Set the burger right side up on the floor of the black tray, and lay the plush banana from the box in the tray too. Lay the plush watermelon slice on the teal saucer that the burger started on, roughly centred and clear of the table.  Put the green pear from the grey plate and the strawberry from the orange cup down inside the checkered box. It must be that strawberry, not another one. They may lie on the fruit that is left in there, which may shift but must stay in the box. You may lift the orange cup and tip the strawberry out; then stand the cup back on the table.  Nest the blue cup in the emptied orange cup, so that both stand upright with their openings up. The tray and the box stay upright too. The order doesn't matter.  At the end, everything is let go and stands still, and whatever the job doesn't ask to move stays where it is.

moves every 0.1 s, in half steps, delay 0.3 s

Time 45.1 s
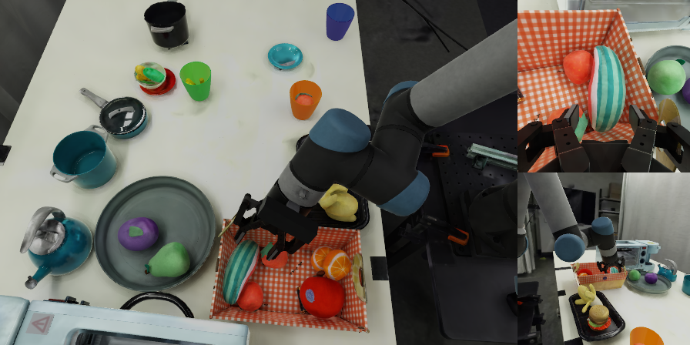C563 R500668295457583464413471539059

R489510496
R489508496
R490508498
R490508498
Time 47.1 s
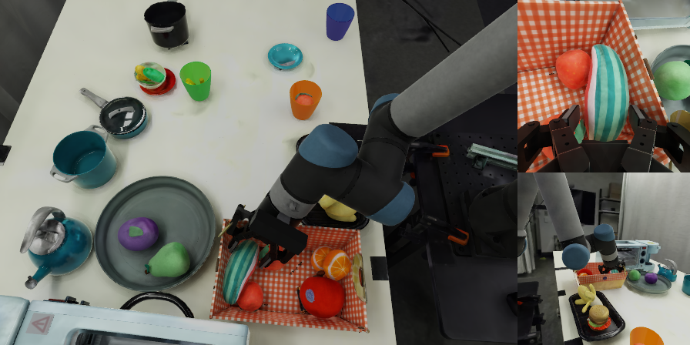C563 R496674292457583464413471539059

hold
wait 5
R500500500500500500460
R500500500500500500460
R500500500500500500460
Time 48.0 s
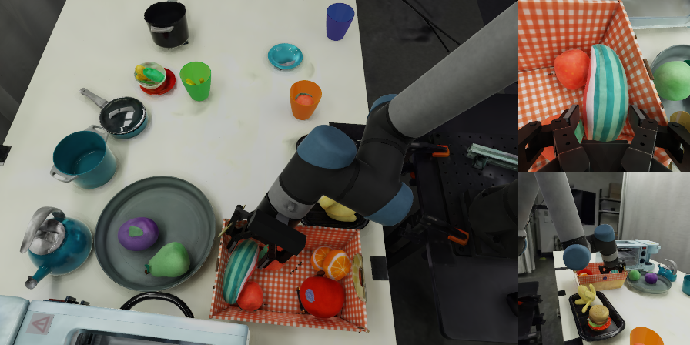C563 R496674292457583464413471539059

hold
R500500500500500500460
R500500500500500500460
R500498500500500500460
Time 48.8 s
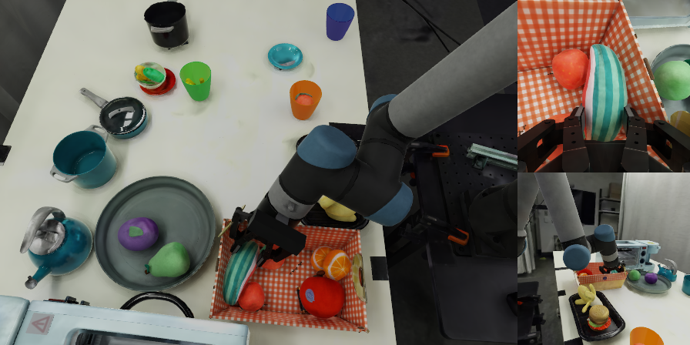C563 R496675292457583464413471539040

hold
R514490496
R527480492
R545468488
R557458484
R563442484
R567430482
R561406484
R558386486
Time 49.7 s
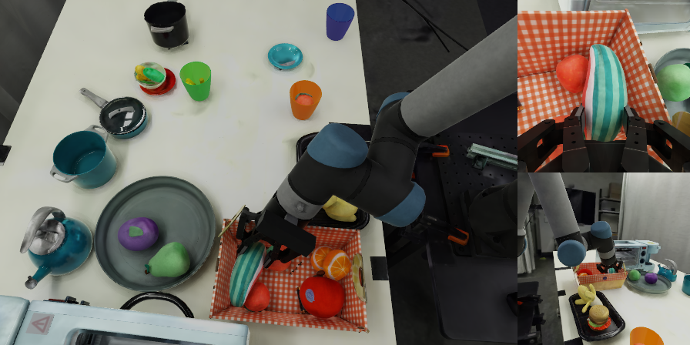C563 R500671291457583465413471539040

R547370502497506499490
R539360517496512497490
R530378535494518496490
R519400546493522494490
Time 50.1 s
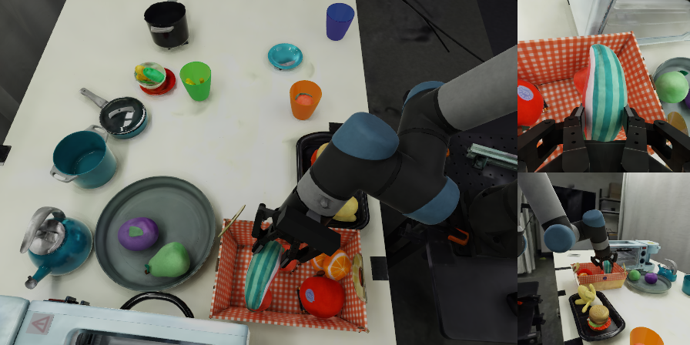C563 R507660289457583465413471539040

R512432541494518496490
R507458530496512497490
R502478519497506499490
R501488511
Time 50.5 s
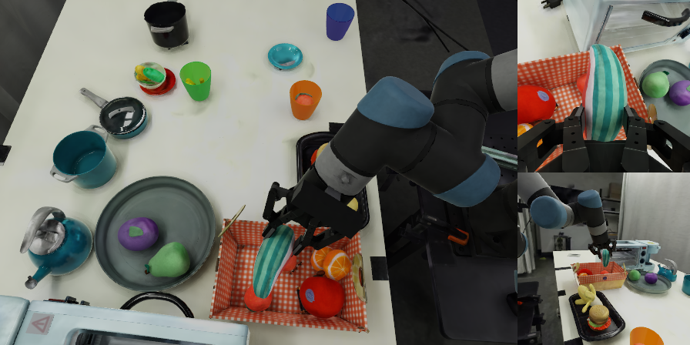C563 R511645292456583466415473545040

R499494507
R500498504
R499498503
hold
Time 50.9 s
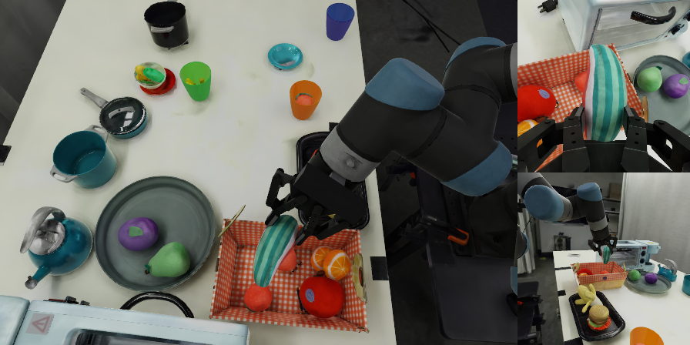C563 R512642294455583466416474548040

hold
hold
hold
R497502504500502500490
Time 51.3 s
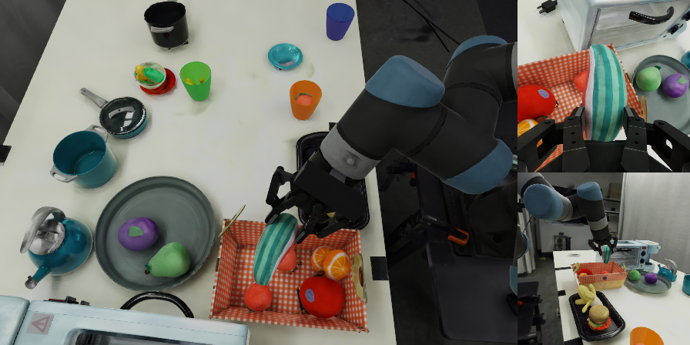C563 R512641295455583466416474548040

R493502512497508499490
R483504530494518496490
R476506551490530494490
R465508576487542491490
R459510601481554489490
R453514626478564486490
R451518649473574484490
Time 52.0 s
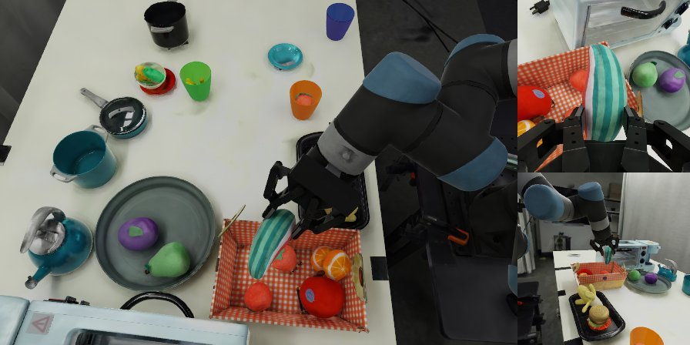C563 R511641297454583467418476552040

R450522671468584484490
R453526690466592483490
R458532707462600485490
R468536723460606486490
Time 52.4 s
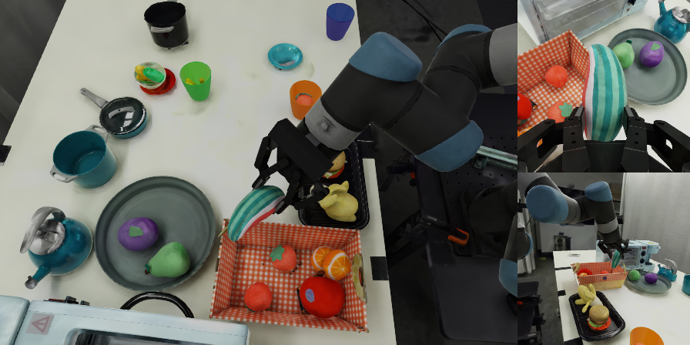C563 R505643312451582472435486574040

R478540736456610487490
R491544745455612488490
R506548752454614491490
R521554755452616492490
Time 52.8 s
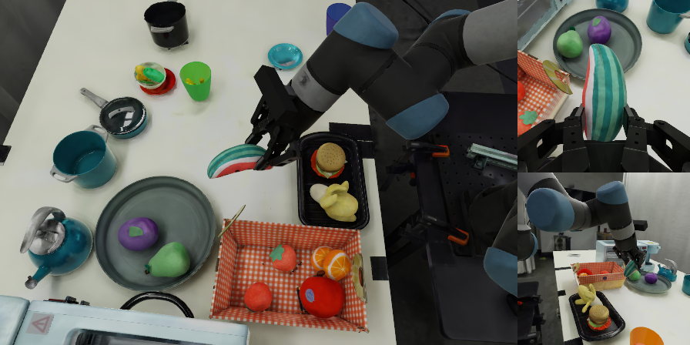C563 R499646336446582480469503595040

R534556756451616494490
R548560752453614498490
R561562743453612500490
R571562732454608502490
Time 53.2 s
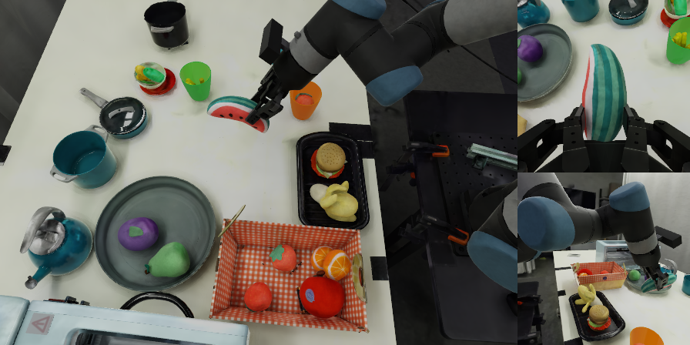C563 R499651366443582491516522596040

R581562718455602503490
R585562703459596506490
R587560685461588507490
R586556663466580507490
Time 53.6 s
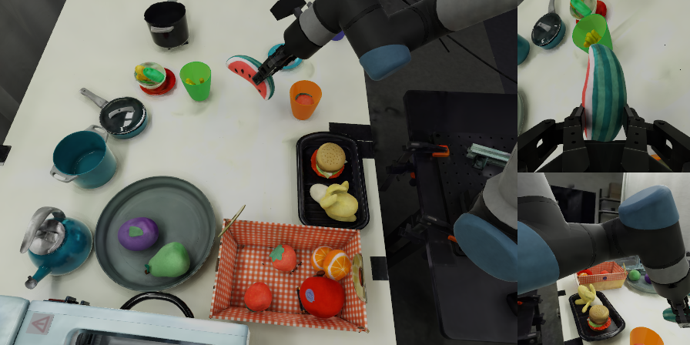C563 R504657392442581501553537576040

R580550641470570507490
R572544616475560507490
R559536592480548505490
R544526565486534504490
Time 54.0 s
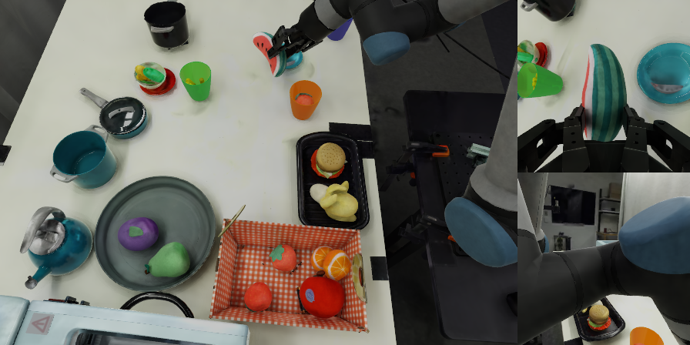C563 R515665418442581511577550539040

R528518540490522502490
R517512523494512501490
R510508511497506499490
R504506505
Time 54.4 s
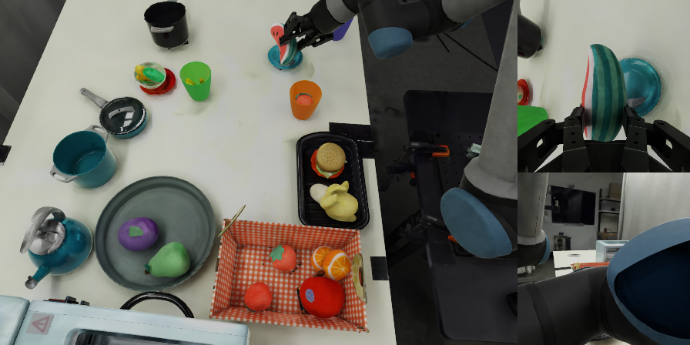C563 R522668430443580516582555519040

R503506501
R503506501
R502506499
hold
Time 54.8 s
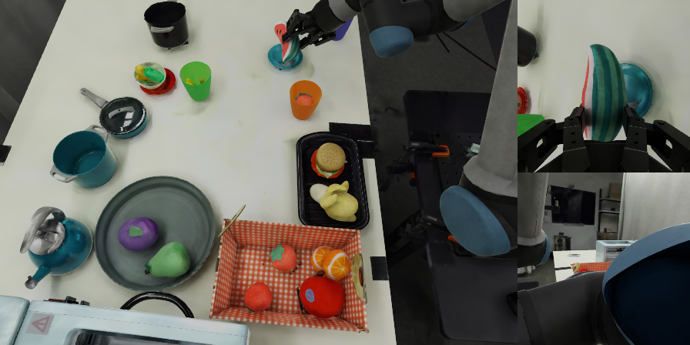C563 R524669432443580517582555514040

hold
hold
hold
hold
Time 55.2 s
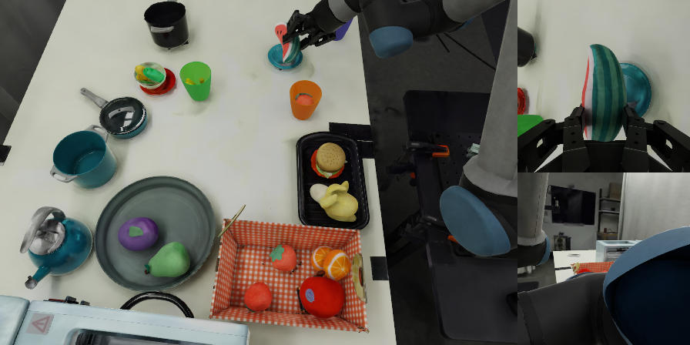C563 R524670432444581517583555513040

hold
R500506500
R499512498
R499518498
R499520498
R499522498
R499522498
R499520498
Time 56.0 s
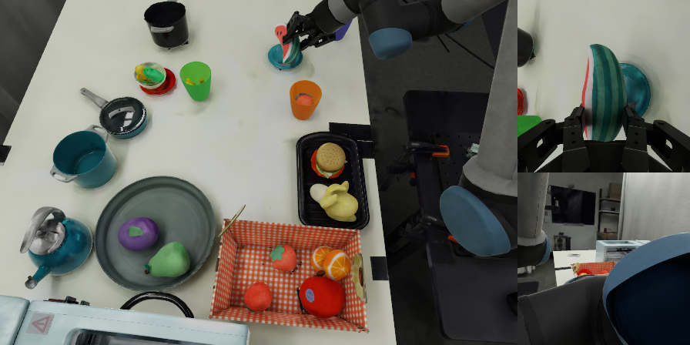C563 R524671433444581517583555513040

R499516498
R499514498
R499512498
R499512498
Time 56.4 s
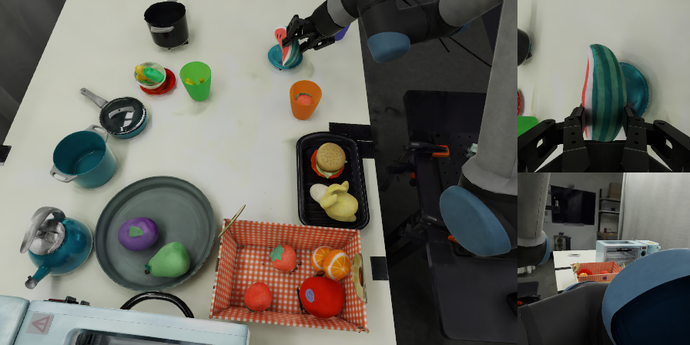C563 R524673433444581517583555513040

R499512498
R499512498
R499510498
R499510498
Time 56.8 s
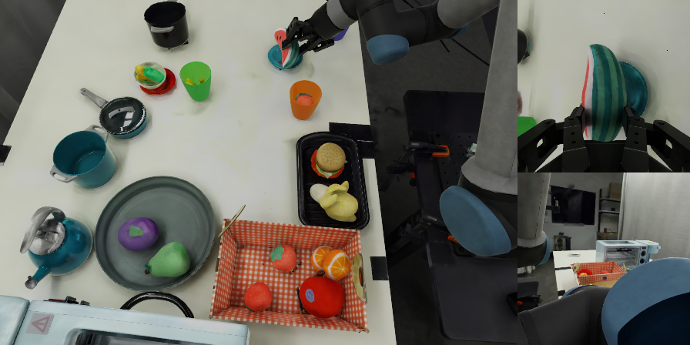C563 R524675433444581517583555513040

R499510498
R499510498
R499510498
R499510498
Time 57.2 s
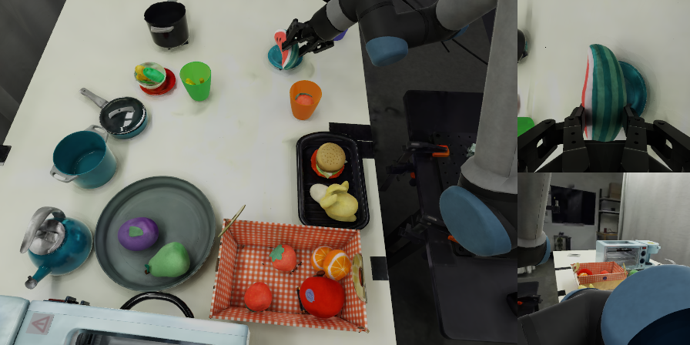C563 R524676433444581517583555513040

R499508498
R499508498
R499508498
R499508498
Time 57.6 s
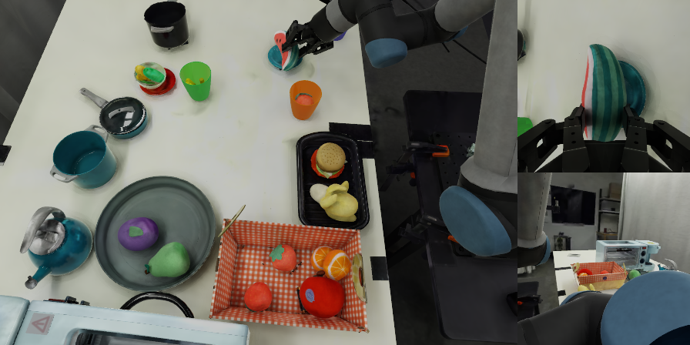C563 R524677433444581517583555513040

R499506498
R499504498
hold
hold
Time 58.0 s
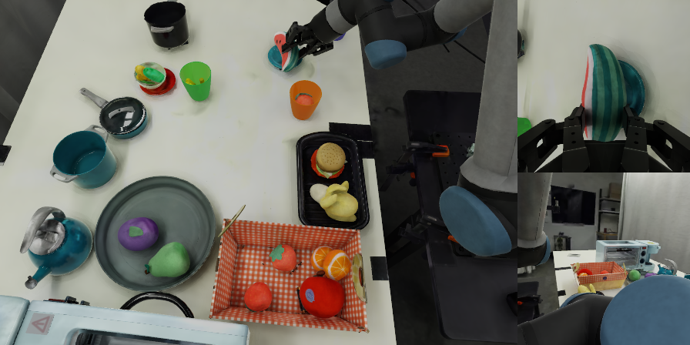C563 R524678433444581517583555513040

hold
R499500498500500500514
R499500498500500500514
R499500498500500500514
R499500498500500500514
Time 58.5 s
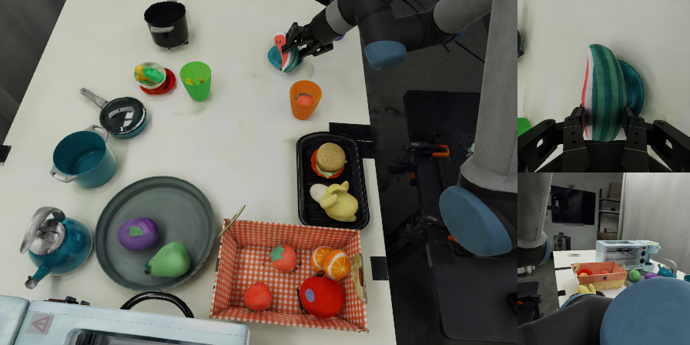C563 R524679433444581517583555513040

R499500498500500500514
hold
hold
hold
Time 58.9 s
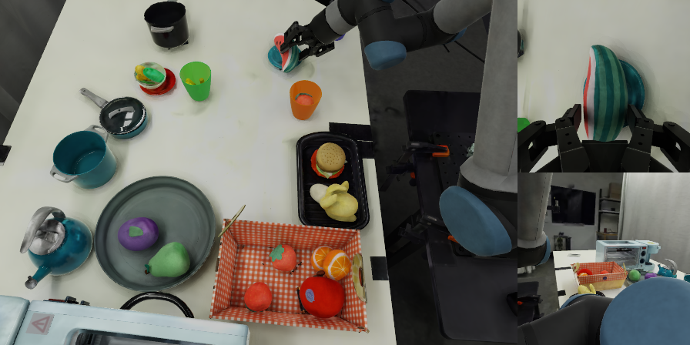C563 R524679432444581517583555513054

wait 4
R513482499
R524464495
R530430493
R534402493
R525374482500498500531
R516354473500494500531
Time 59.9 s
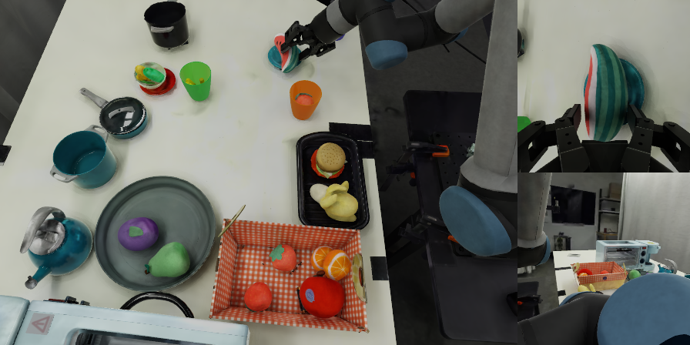C563 R525678432444581517583555513054

R502368462499490498531
R491386453500488496531
R490422460500490496519
R491450471501492497505
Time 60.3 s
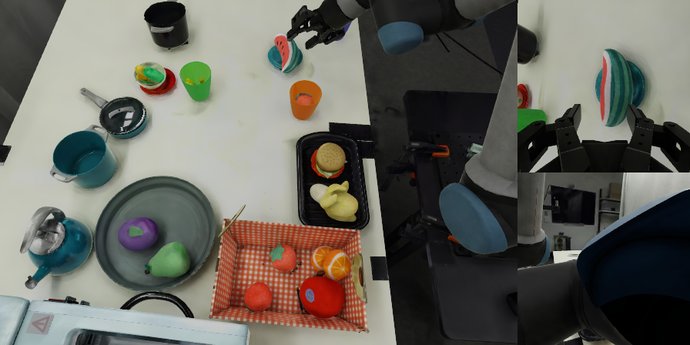C563 R528666430444581517583555514054

R494472483
R497484493
R498492496
R499494498
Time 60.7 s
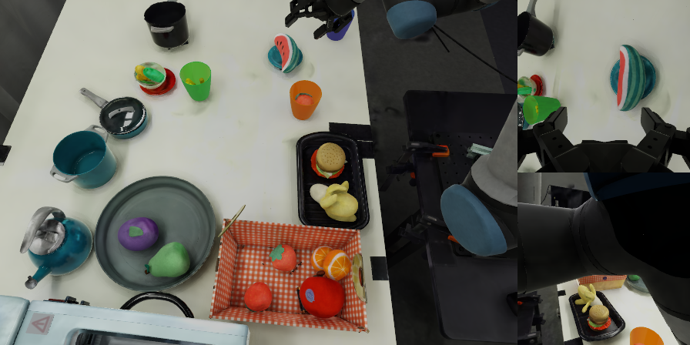C563 R527653425444582514583553517085

hold
hold
hold
hold
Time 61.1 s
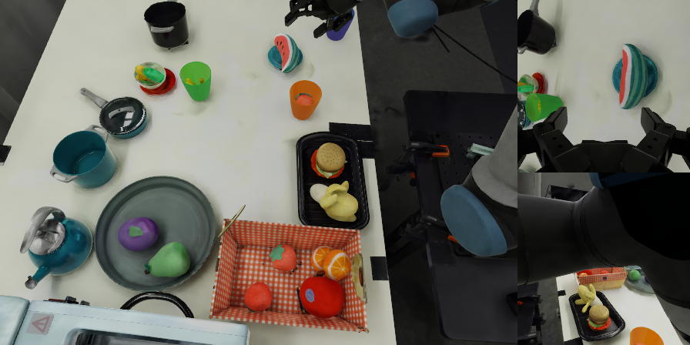C563 R527652425444582514583553518085

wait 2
R489502492500496500500
R456508468501484497500
R409514428505464496500
R356522378507440492500
R307530319511416490500
R338526344509428491500
